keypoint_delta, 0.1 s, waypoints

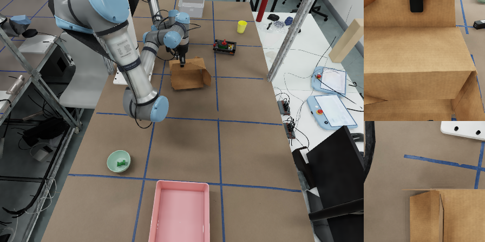R -1 824 1004, -1 100 4, -9 -4 100, 4. L -35 910 1170, 7 71 -71, -100 0 -10, 0. Camera 1010, 0 82 57, 100 0 0

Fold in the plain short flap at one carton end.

R500500501499499504500500495 L430510530500500500500500500
